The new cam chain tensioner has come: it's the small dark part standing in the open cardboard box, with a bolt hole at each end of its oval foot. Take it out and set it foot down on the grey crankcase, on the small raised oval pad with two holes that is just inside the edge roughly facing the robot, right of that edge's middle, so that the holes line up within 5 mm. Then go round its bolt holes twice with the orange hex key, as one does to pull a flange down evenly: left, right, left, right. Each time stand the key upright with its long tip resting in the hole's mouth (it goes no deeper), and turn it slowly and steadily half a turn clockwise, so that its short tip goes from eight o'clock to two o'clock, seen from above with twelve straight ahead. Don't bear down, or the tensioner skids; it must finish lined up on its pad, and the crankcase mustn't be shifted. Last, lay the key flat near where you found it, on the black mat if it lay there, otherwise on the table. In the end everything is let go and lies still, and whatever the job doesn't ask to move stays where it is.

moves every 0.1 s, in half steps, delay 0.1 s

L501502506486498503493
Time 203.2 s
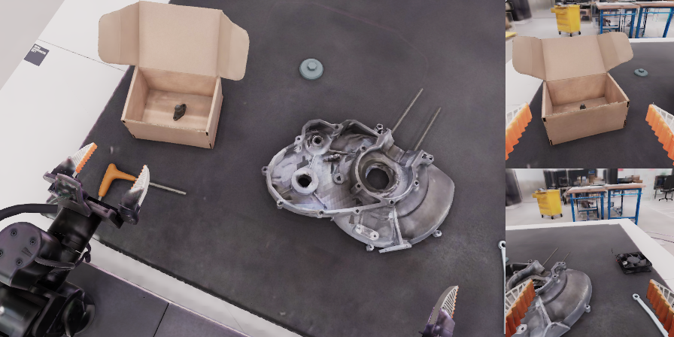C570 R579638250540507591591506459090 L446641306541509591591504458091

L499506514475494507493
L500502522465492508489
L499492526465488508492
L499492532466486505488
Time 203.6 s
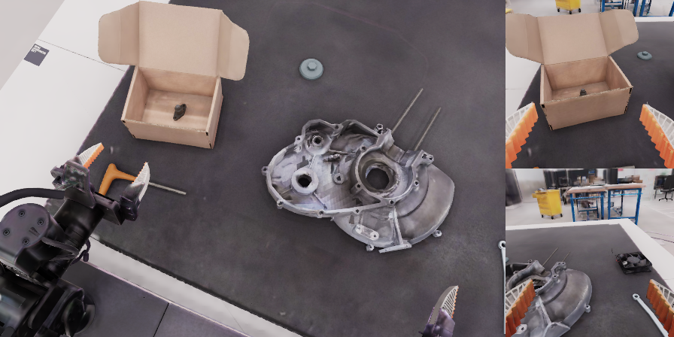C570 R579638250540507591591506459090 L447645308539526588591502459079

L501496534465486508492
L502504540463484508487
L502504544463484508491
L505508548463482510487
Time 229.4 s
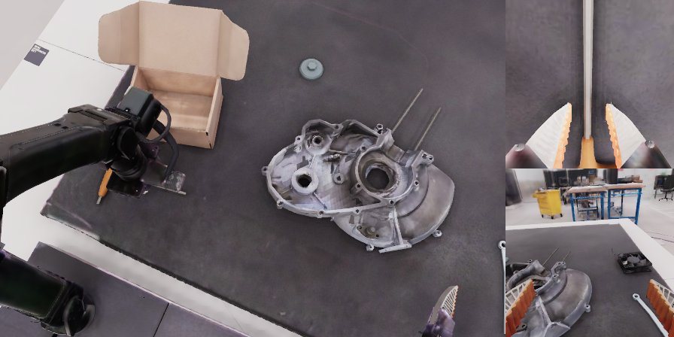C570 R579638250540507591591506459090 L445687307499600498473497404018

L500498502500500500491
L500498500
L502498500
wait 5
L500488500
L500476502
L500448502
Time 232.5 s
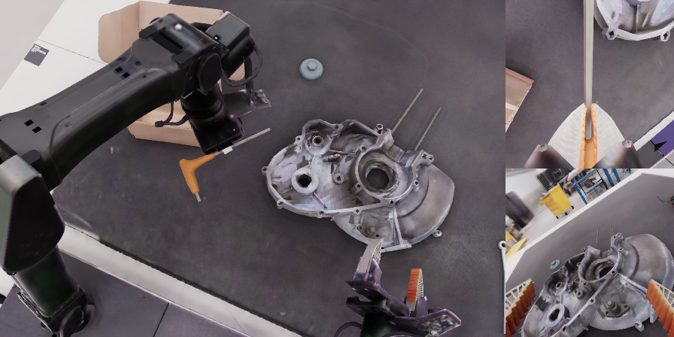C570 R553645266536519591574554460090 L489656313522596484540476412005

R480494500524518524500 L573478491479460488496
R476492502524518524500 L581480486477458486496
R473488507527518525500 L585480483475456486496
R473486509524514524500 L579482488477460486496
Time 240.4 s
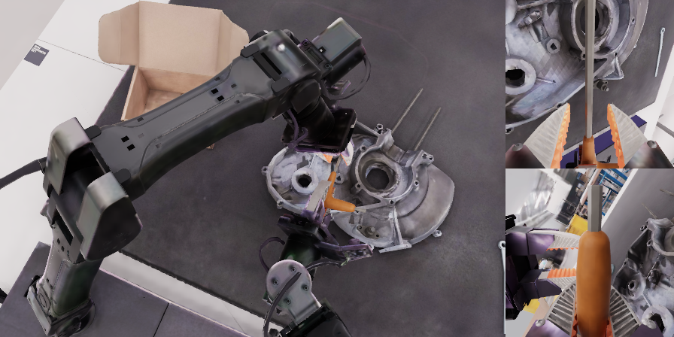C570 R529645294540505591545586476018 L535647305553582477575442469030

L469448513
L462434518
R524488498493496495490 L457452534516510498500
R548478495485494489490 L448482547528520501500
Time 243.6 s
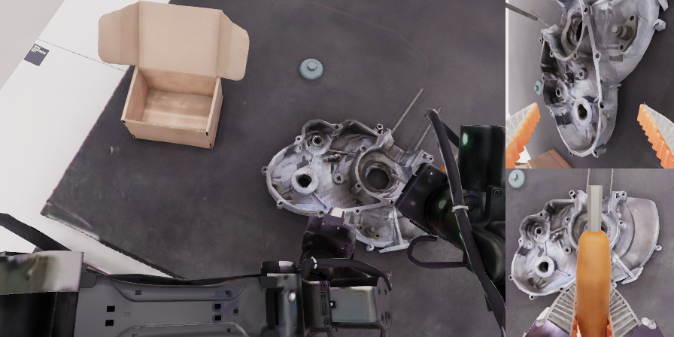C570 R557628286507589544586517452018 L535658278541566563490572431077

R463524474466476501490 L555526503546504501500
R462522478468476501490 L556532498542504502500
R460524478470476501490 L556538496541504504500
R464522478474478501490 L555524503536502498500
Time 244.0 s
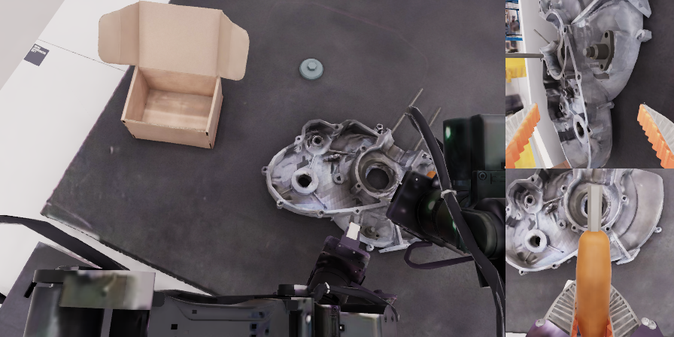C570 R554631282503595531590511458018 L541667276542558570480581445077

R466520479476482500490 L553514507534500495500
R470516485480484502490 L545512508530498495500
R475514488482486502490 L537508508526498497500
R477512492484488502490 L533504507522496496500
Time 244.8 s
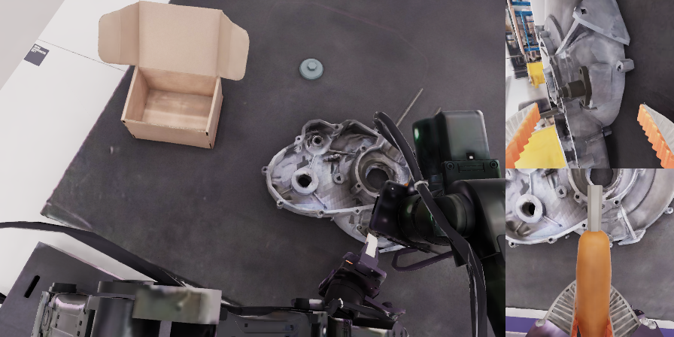C570 R549636278500598517594506466018 L549674274544548576474588460077

R489520511488496499490 L509494509509492493500
R489516509490496499490 L509494509509492493500
R489510507492496501490 L507496507508494495500
R490506503494496501490 L505496506506496495500
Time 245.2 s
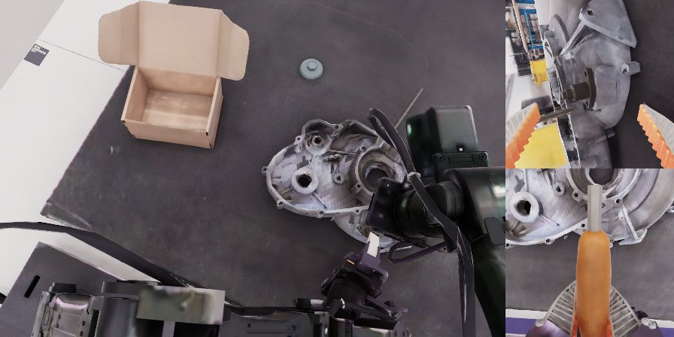C570 R549639279500599514594505466018 L550673275543545578476589461077

R490502503494496501490 L502496504
R490504503494496501490
R490502503494496501490
R490504501
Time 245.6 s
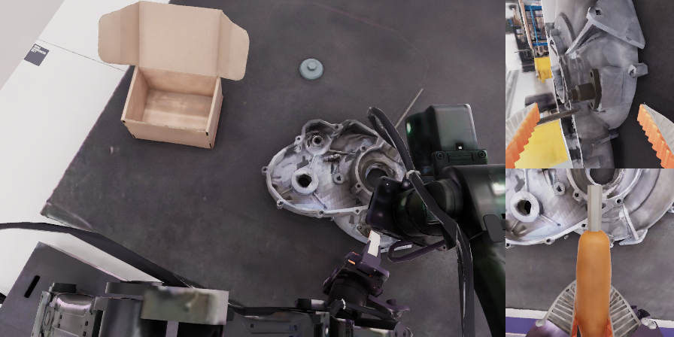C570 R548639280500599514594505467018 L550672276543543580478590463077

R492504499 L500504498
R496502498 L500504498
hold
hold
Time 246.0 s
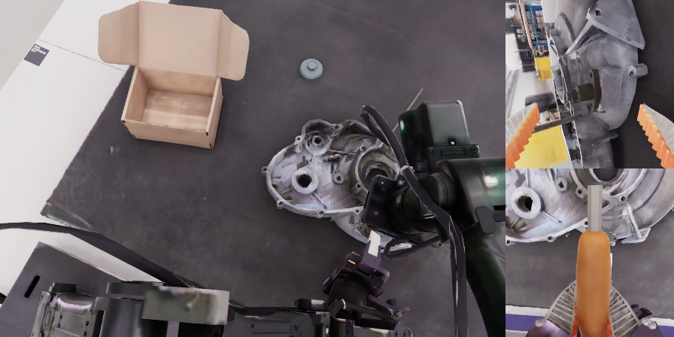C570 R547639280499599512595505468018 L550672276543543580478590463077

hold
hold
R500500500501454494490 L505500514500494502500
R500500500501414490490 L509500525500486502500
R500500500501416490490 L507502525500486502500
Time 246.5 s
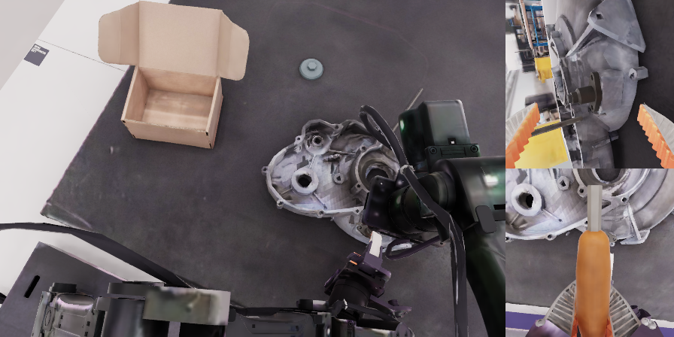C570 R547639280499599511596504471018 L551672276543543580478590463077

R500500500503394486490 L495506529498488504500
R500500500502372484490 L485512532499492506500
R500500500502350482490 L487514533499492506500
R502500500502338480490 L489514531501494506500
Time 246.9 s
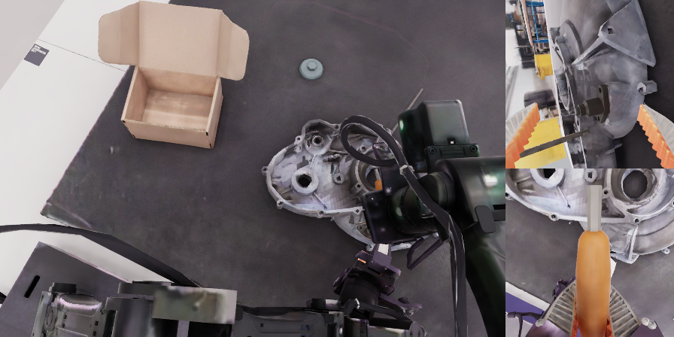C570 R547639280499599511596498529018 L554671277541542581481591462077

R502500500502334480490 L492516521501496506500
R502500500502330480490 L491516515
R502500500502330480490 L491516513
R500500500502328480490 L493516513
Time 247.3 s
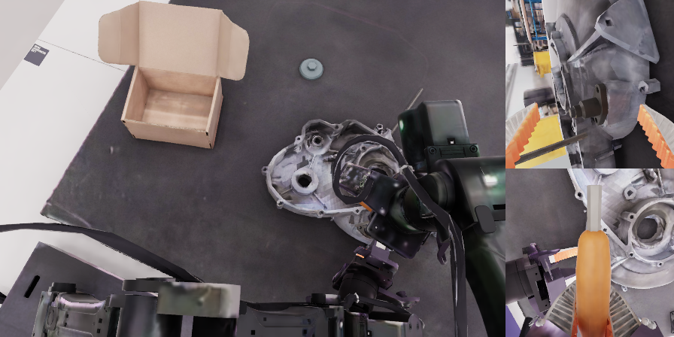C570 R547639280499599511546491588018 L554673279540543581480590462077

R502502500500376484490 L493514513
R504506500499422490490 L493514513
R506506499499460494490 L495512513
R508508499498480496490 L495510513
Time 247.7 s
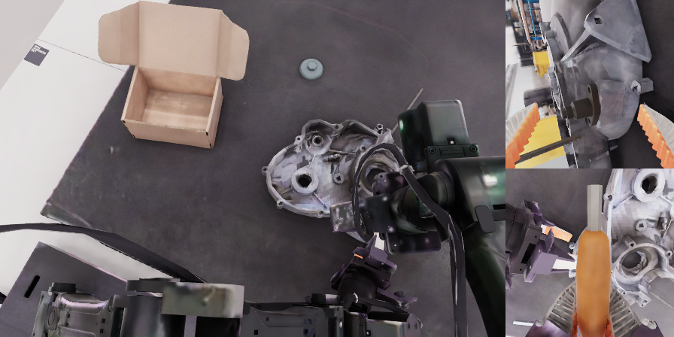C570 R547639280499599511489489599018 L553675279539543581479590462077

R508508499498492498490 L495510513
R508506499 L495506513
R508506499 L495504513
R506504499 L493504513
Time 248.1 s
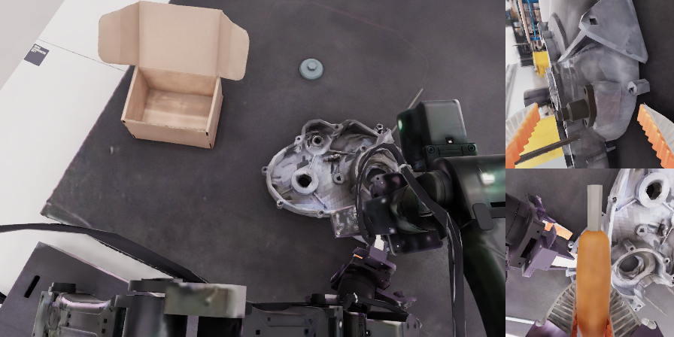C570 R547640280499599510483490598018 L553676279539543581479590462077

R506504499 L493504513
R506504499 L493504513
R506504499 L493504511
R504504500 L494506505
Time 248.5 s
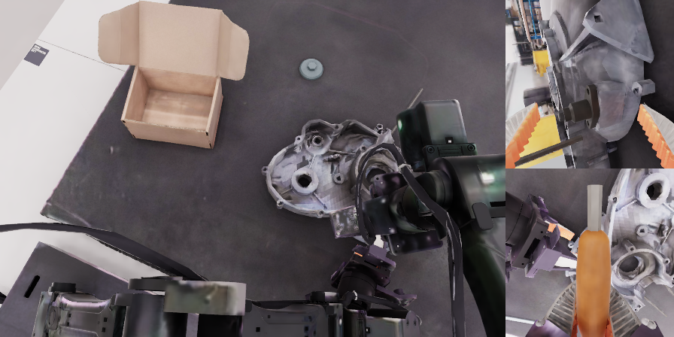C570 R547640280499600510482490598018 L553675280539543582480590462077

R504502500 L496506500
R504502500 L496506498
R504502500 L496506498
L496504498
hold
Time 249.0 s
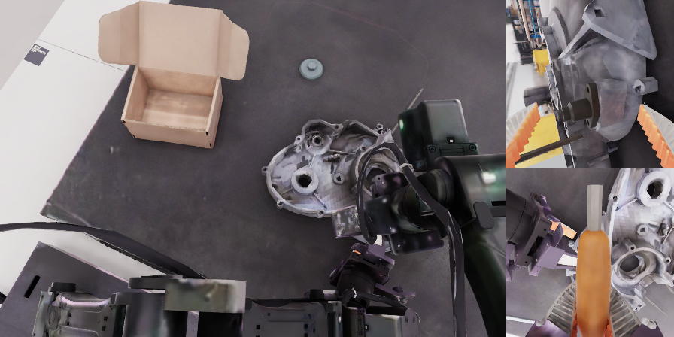C570 R547640280499600510483490598018 L553676280538543582480590462077

hold
hold
hold
R508502501 L500500498498500500484
R513502505 L500500498498500500484
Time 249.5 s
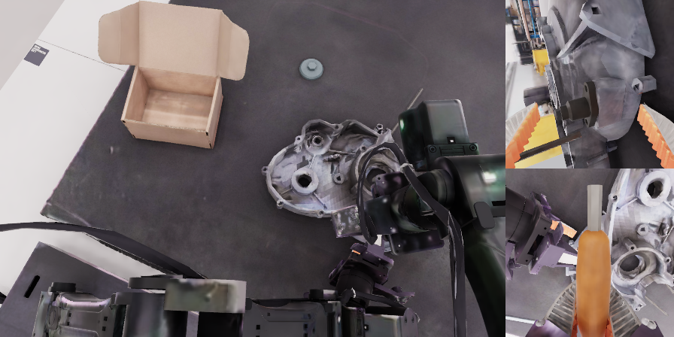C570 R547640280499600510483490598018 L553676280538543582480590462074

R515502505 L500500498498500500491
R509504505 L500500498500500500487
R502502504 L500500498500500500487
R500504504500498498490 L500500500500500500488
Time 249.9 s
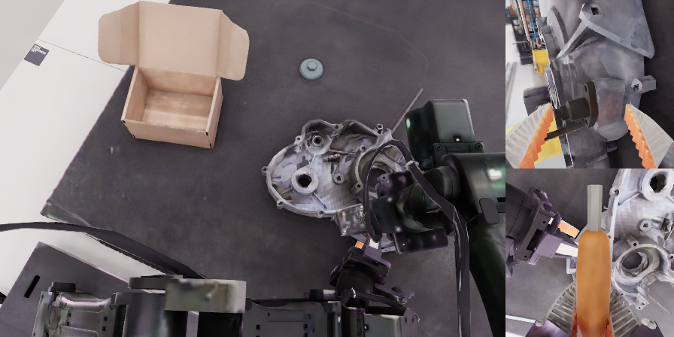C570 R549641280499600509484491598018 L553676280538543582479590462056

R500506504 L500502500498500500494
R500508504498498498490 L498504500
R500508504 L498506496
R500506504 L500506496
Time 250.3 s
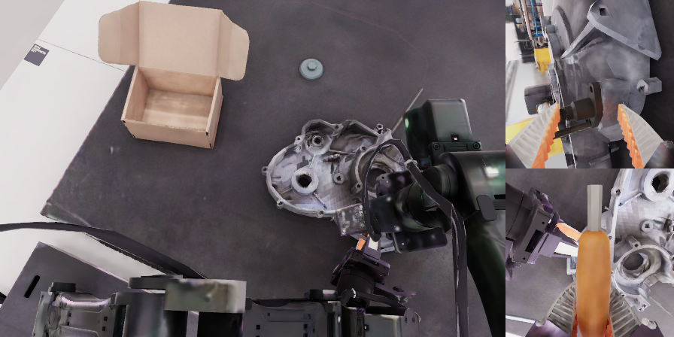C570 R549642280499600508484492598018 L553675281538542583481591463045

R498506504 L500506498
R498506504 L500504498
R498506504 L500506498
R498504504 L500504498
R498504504 L498504498
R498502504 L498504498
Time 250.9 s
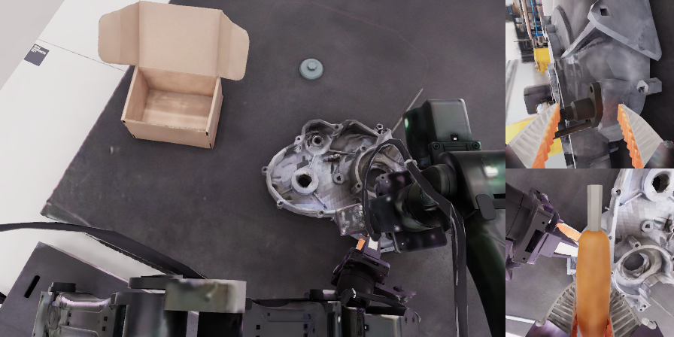C570 R549642280499600508483492598018 L553675281538542583482591462045

R498502504 L498504498
R498502504 L498504498
R498504504 L498504498
R498502504 L498504498
R498502504 L498504498
R498502504 L498504498
R500502504
R500502502500516502490 L498504500
R500502502500534502490 L498504500
R500502502500548504490
R500502502501558506490 L498504498
R500502502501564506490 L498504498
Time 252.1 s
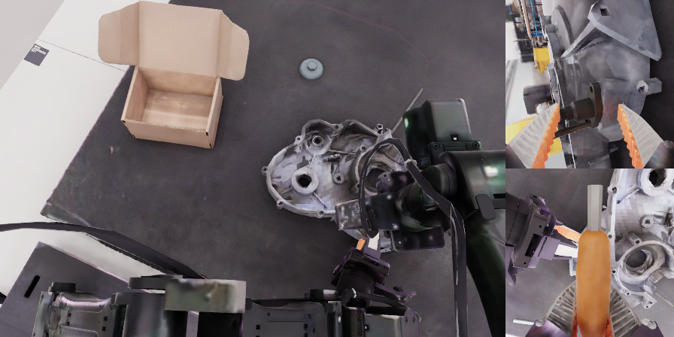C570 R549642280499600508494492600018 L553675281538542582482591462045

R500502500501566506490 L498504498
R500502500499568506490 L498504498
R500502500499570506490 L498504498
R500502500499570506490 L498504498
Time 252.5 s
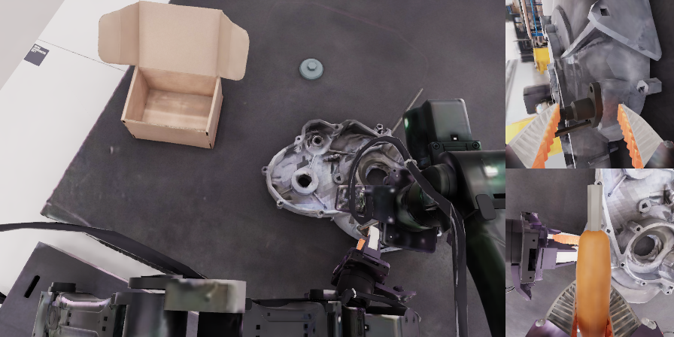C570 R549642280499600508522493597018 L553675281538542582482591462045

R500502500499570506490 L498504498
R500502500499570506490 L498504498
R500500498499570506490
R500492496501570506490 L498504498
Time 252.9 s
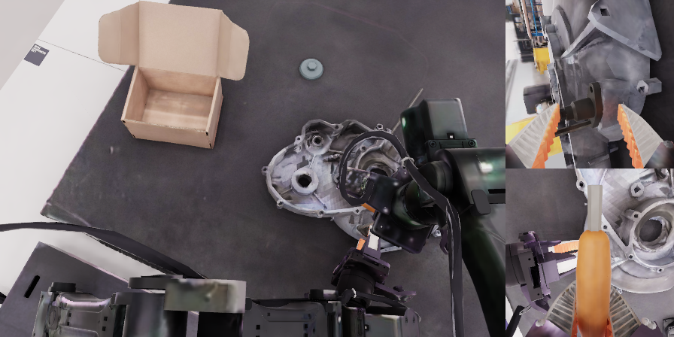C570 R549643281499600507546494588018 L553675281538542582482591462045

R499490494503570506490 L498504498
R499490494503568506490 L498504498
R499490494503568506490 L498504500
R499490494503568506490 L498504500
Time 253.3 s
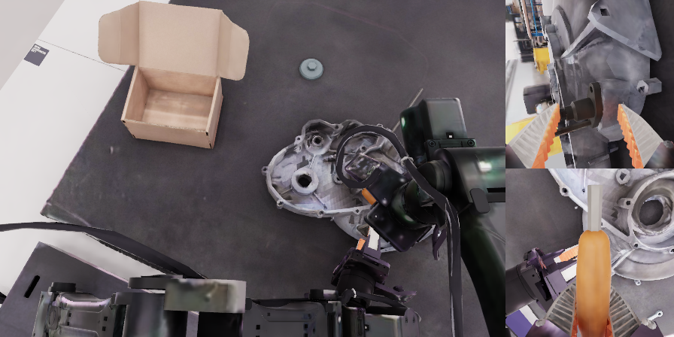C570 R549643281499600507573496568018 L553675281538542582482591462045

R499490494501570506490
R499490494501570506490 L498504498
R497490494501570506490 L500504498
R499490494501570506490 L498504498
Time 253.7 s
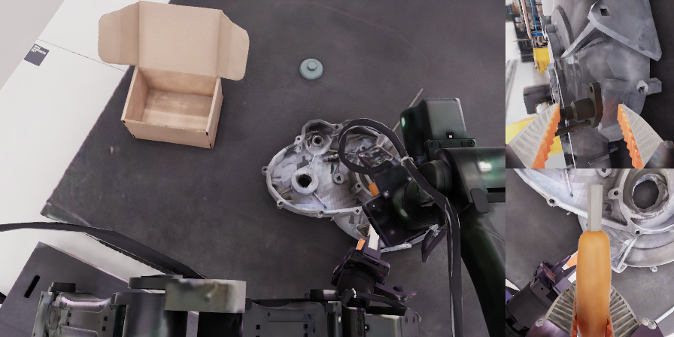C570 R549643281499600507590498544018 L553675281538542582482591462045

R499490494501570506490 L498504498
R497490494501568506490 L498504498
R497490494501568506490 L498504498
R497490494501568506490 L498504498
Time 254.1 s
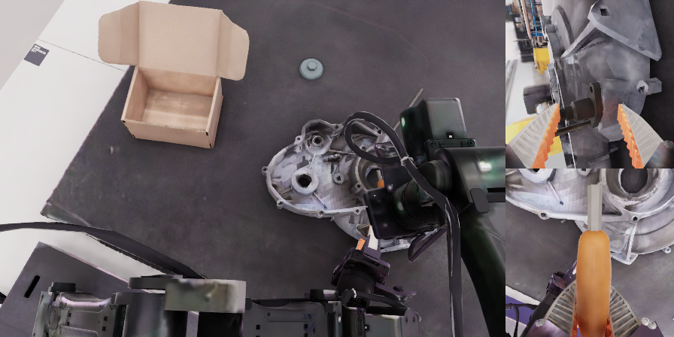C570 R549643281499600507599500516018 L553675281538542582482591462045

R499490494501570506490 L498504498
R499490494501570506490 L498504498
R497490494501570506490 L498504498
R497490494501568506490 L498504498
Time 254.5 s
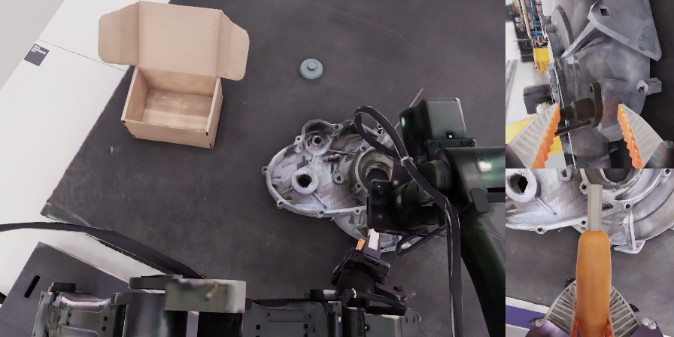C570 R549643281499600507599502486018 L553675281538542582482591462045

R497490494501568506490 L498504500
R497490494501568506490 L498504500
R497490494501570506490 L498504498
R497490494501570506490 L498504498
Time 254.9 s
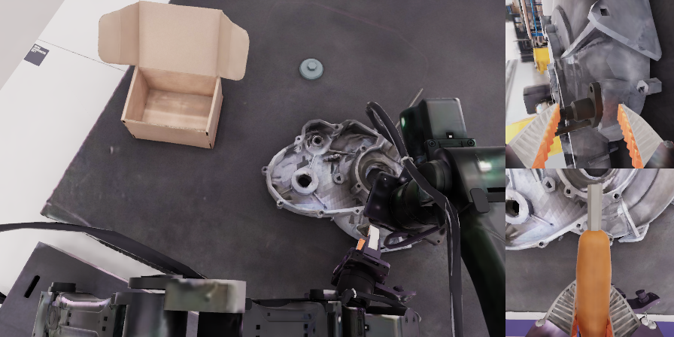C570 R549643281499600507591503458018 L553675281538542582482591462045

R499490494501570506490 L498504498
R499490494501568506490 L498504498
R497490494501568506490 L498504498
R497490494501568506490 L498504498
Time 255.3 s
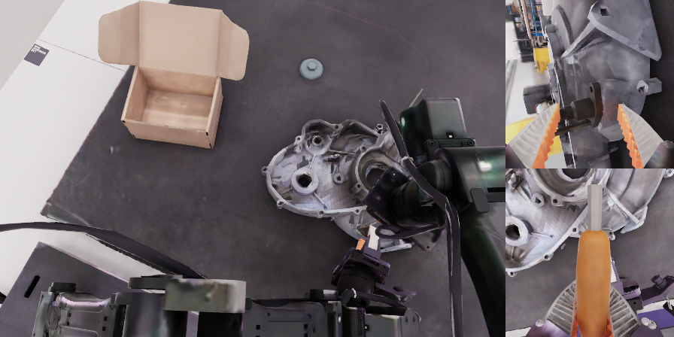C570 R549643281499600507574505433018 L553675281538542582482591462045

R497490494501568506490 L498504500
R497490494501570508490 L498504500
R497490494501570508490 L498504498
R497490494501568508490 L498504498
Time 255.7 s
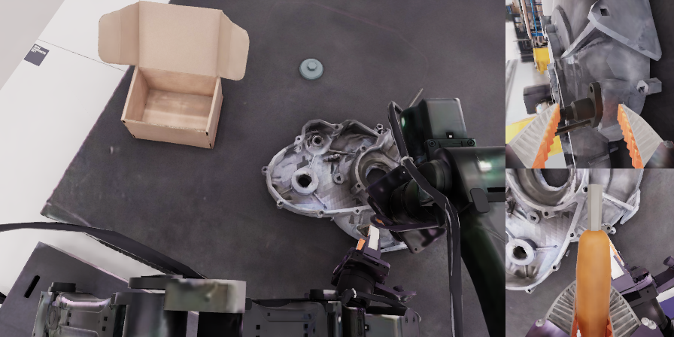C570 R549643280499600506552506415018 L553675281538542582482591462045

R497490494501568506490 L498504498
R498490496501568506490 L498504498
R498490496501570506490 L498504498
R498490496503552506490 L498504498
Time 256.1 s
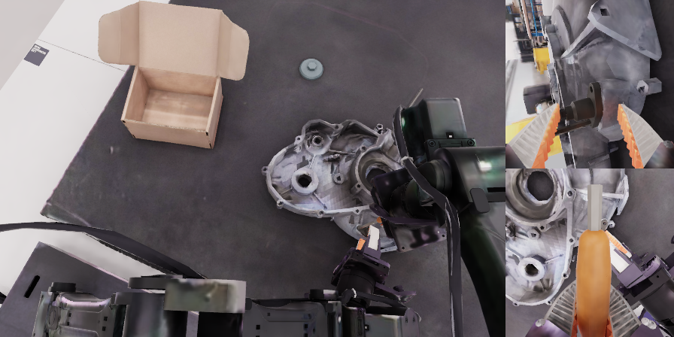C570 R549643280499600506525506403018 L553675281538542582482591462045

R498490496502536504490 L498504500
R499476490506522503490
R498462484510514503490 L498504498
R498464484510510503490 L498504498
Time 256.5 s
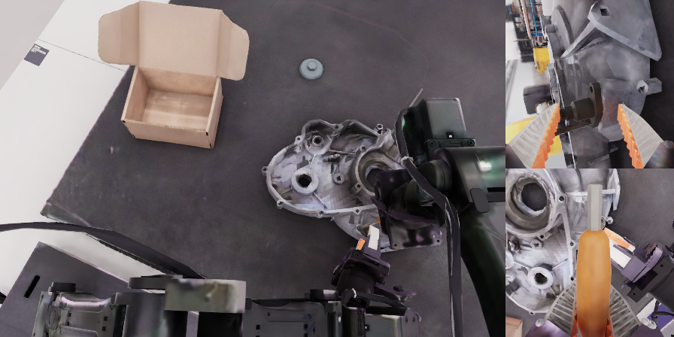C570 R549643280499600506510506401018 L553675281538542582482591462045

R499464486510508503490 L498504498
R499466486510508503490 L498504498
R499468488508506503490 L498504498
R499470488508506503490 L498504498
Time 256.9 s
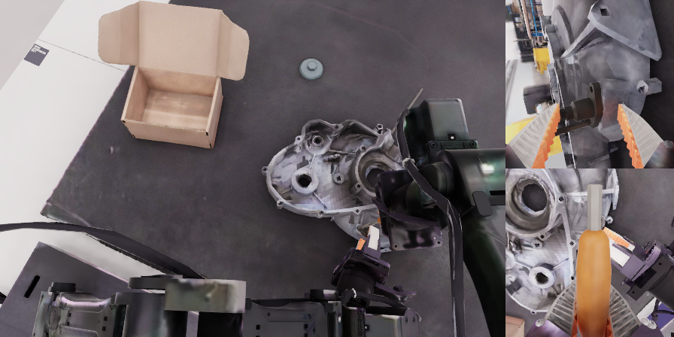C570 R549643280499600507509507401018 L553675281538542582482591462045

R499468488508506503490 L498504500
R499472488508506501490 L498504498
R499482492504504502490 L498504498
R499496494 L498504498
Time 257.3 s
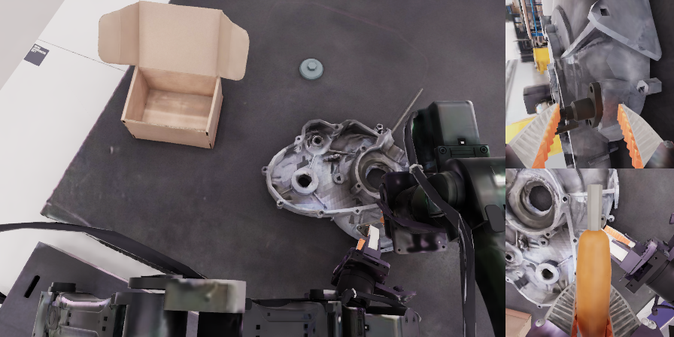C570 R549639279499599512507512401018 L553675281538542582482591462045

R500504496
R500506496 L498504500
R500506496
R500506496 L498504498
R500506496 L498504498
R500506496 L498504498
R500506498 L498504498
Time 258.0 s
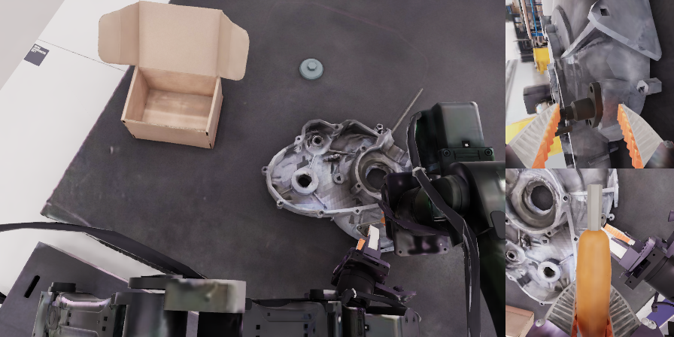C570 R549638279499599512506512401018 L553675281538542582482591462045

R500504498 L498504498
R500504500 L498504498
R500504500 L498504498
R500504502
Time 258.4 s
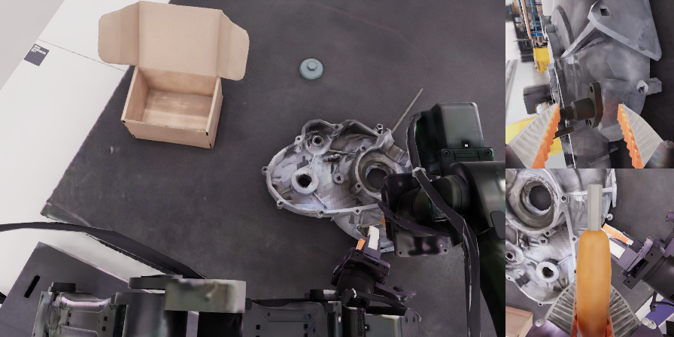C570 R549638278499599511506511401018 L553675281538542582482591462045

R500504502 L498504500
L498504500
L498504498
L498504498
L498504498
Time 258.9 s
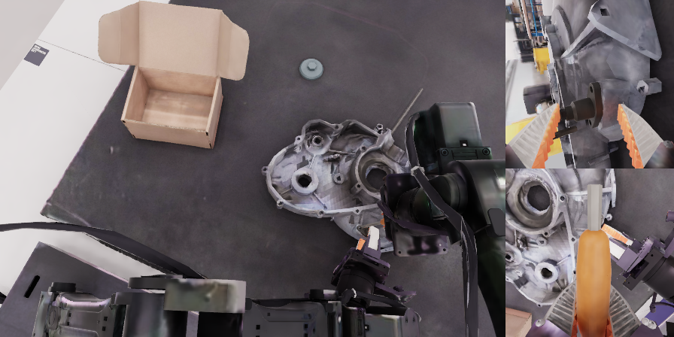C570 R549639278499599511506511401018 L553675281538542582482591462045

R499492514506486497490 L498504498
R501486528509472493490 L498504498
R501486528511428487490 L498504498
R501484526510386483490 L498504500
R500482522512356479490 L498504498
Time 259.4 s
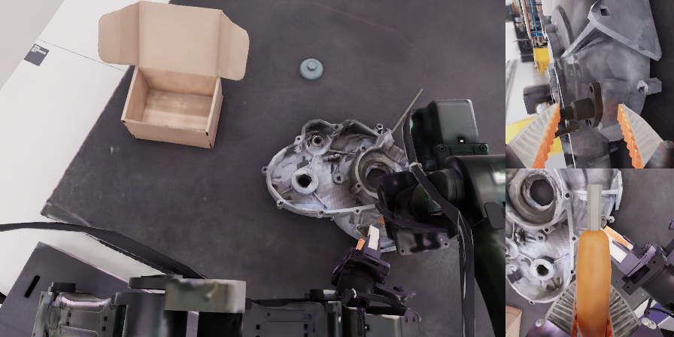C570 R549640279499599510522510403018 L553675281538542582482591462045

R500480520512340477490 L498504498
R500482520512332477490 L498504498
R500482520512326477490
R528484521510358479490 L498504500
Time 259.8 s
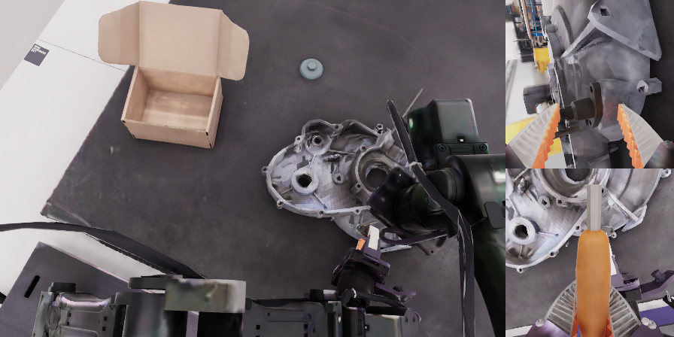C570 R549639280498599510581507442018 L553675281538542582482591462045

R550486521508394483490 L498504498
R556486520509432487490 L498504498
R538486518509410485490 L498504498
R522486516508380479490
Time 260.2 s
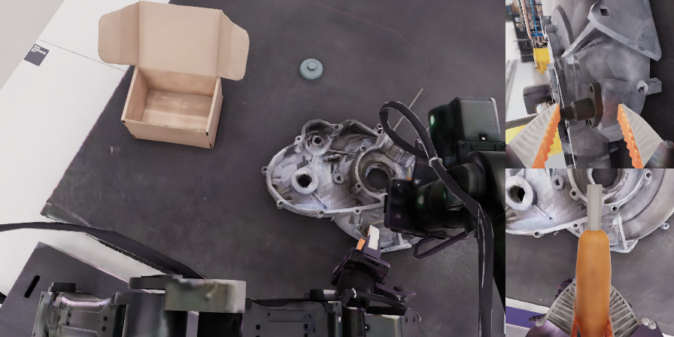C570 R554640281498599511599504489018 L553675281538542582482591462045

R510486515508350477490
R508486515508336475490
R516486500508368479490 L498504498
R521488490506406483490 L498504498
